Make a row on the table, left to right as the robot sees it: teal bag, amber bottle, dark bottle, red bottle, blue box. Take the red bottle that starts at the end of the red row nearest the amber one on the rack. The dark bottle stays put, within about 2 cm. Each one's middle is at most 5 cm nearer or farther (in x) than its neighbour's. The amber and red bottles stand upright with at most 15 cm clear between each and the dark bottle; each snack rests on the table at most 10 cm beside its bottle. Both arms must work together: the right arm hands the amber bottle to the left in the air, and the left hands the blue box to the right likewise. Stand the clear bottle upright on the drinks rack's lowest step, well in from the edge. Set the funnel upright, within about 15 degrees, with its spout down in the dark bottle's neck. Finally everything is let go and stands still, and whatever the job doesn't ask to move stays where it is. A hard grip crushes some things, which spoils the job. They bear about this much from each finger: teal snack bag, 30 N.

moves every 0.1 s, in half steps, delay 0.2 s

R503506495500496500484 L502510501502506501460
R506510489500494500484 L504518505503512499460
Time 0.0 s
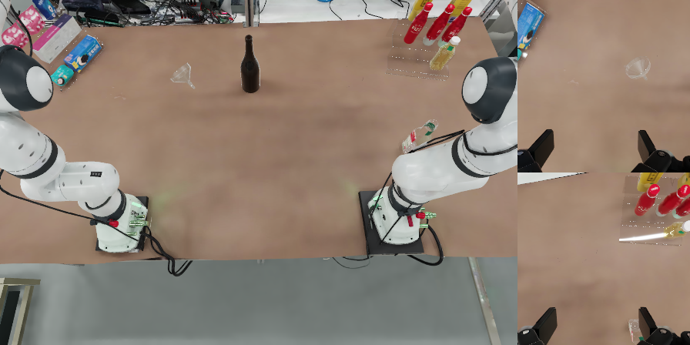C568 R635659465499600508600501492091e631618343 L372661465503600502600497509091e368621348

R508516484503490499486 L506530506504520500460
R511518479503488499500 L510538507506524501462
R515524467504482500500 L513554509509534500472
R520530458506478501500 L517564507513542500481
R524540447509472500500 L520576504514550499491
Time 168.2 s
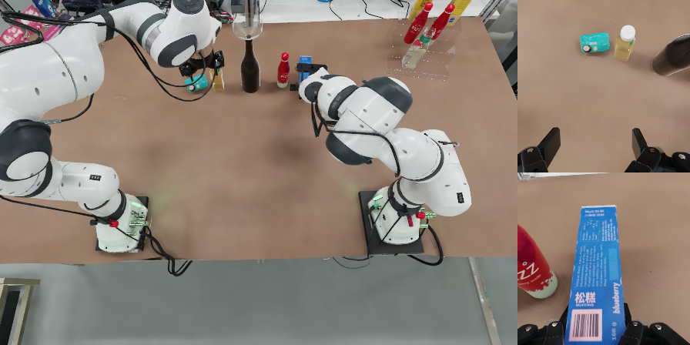C568 R552776466505577564600499494054e565653346 L453707424491597523595501530080e380618321

R497534514 L479502505511500501500
R497534510 L480502503511500501500
R496534507 L482502504511500501500
R498536504497500505490 L484504505509500500500
R498530504497502505490 L484504505509500500500
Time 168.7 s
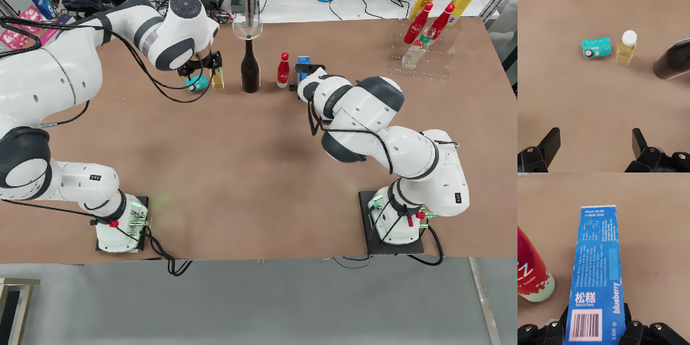C568 R552779467505577564600497496054e563656348 L452707425491596526595501530080e380618318

R498524504496502507490 L486506504507500499500
R498520504496504507490 L488506505507500499500
R499516502498504508490 L489506503507500499500
R499514502498504508490 L491506504507500499500
R500514500499504506490 L490506502507500499500
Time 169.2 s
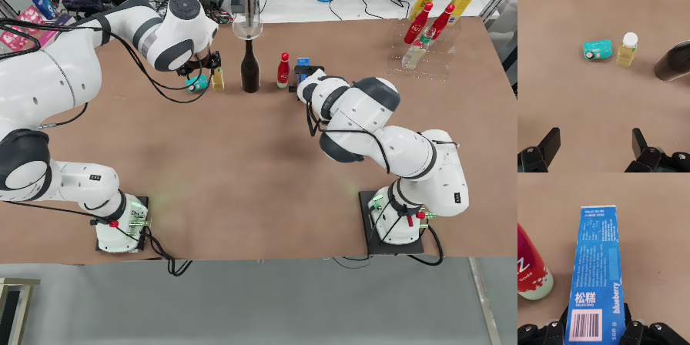C568 R552781468504577563600497496054e562658349 L451707425491596527596501529080e380619317

R500514500 L493504501
R499510502 L493500501
R499506502
hold
hold
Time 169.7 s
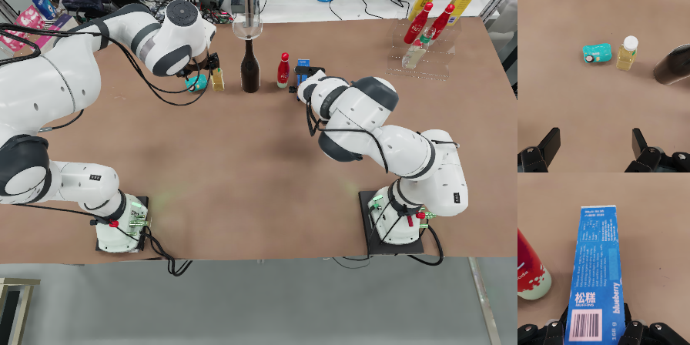C568 R552783468504578563600500495054e562659350 L449707425491595530596500529080e380619315

L504502500
L504502500
L504502500
L504502500
L504502500
L504502500
R501498498498498499522 L504502500
R501498498498498499522 L504502500
R501498498498498499522 L504502500
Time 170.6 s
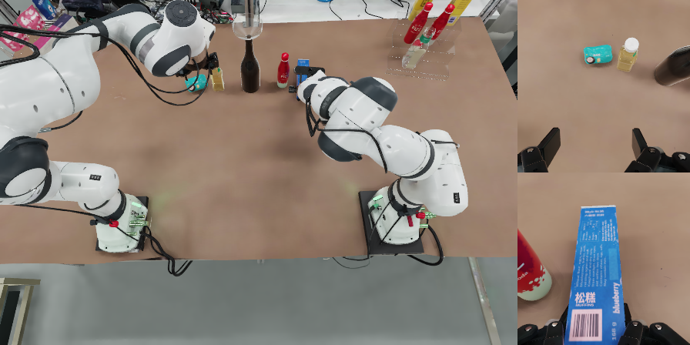C568 R552783468503578563600500495054e562659350 L449707425491595531596500529080e380619314

R501498498498498499516 L504502500
R502500496498500499506 L504500500
R502500496 L504498500
L504498500
L504498500
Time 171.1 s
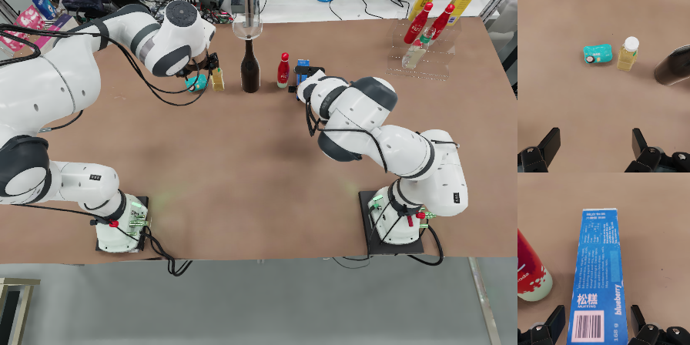C568 R552783468503578563600500495076e562659350 L450707425491595530596500529080e380619315

hold
hold
R502502496
R502502496
R503496490
R503488486
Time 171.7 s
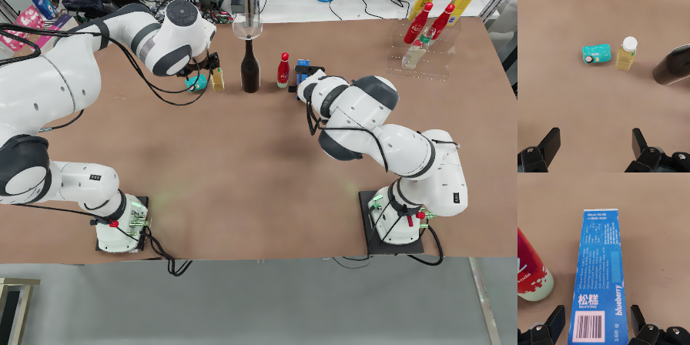C568 R551783468503578563600500495076e563658350 L450707425491595530596500529080e380619315

R502468470
R504448454
R509416437
R516392423
R526374421
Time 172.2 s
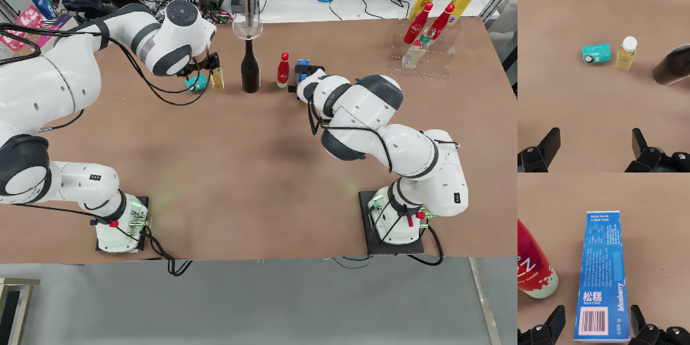C568 R550778465503578563600500496076e566653347 L450707425491595530596500529080e380619315

R535370421
R539386430
R536404436494502503500
R530436448494500503500
R520458458495500502500
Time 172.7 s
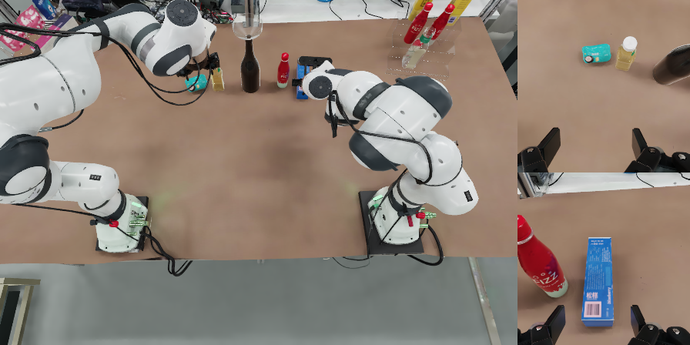C568 R554754456504576564600499495076e578637334 L450707425491595530596500529080e380619315

R512478473
R507488483
R503492490
R503492495
R502490496
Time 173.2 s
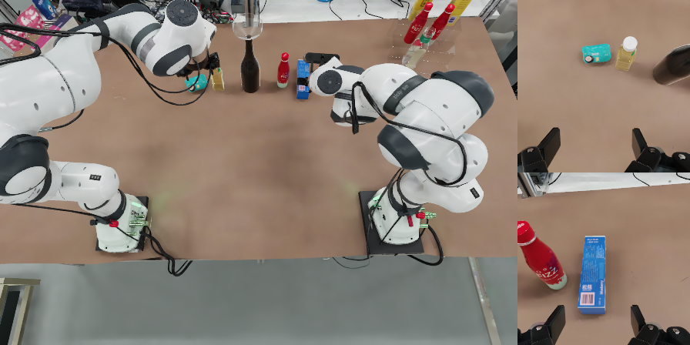C568 R556750451503579562600500496076e588629331 L450707425491595530596500529080e380619315

R501490498
R501492498
R501494498
R502496501
R503498504
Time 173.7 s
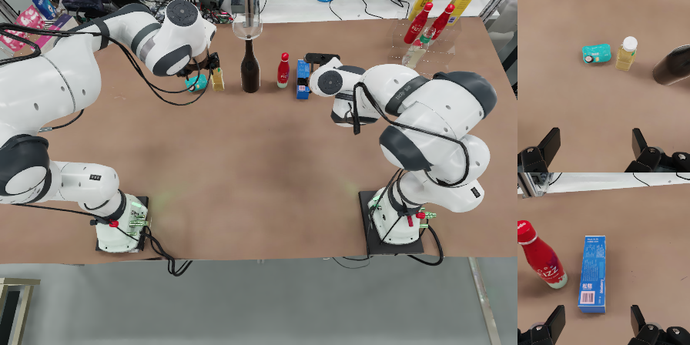C568 R556749451503578562600500496076e589629330 L450707425491595530596500529080e380619315

R503498504
R503500504
hold
hold
hold
hold
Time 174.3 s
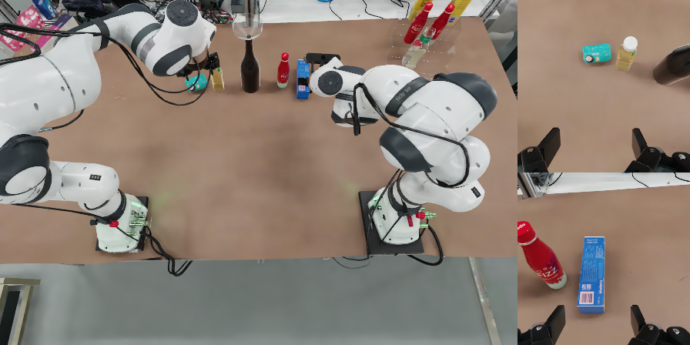C568 R557749451503578562600499496076e589629330 L450707425491595530596500529080e380619315

hold
R496500500
R496500500
R496500500
R496500500
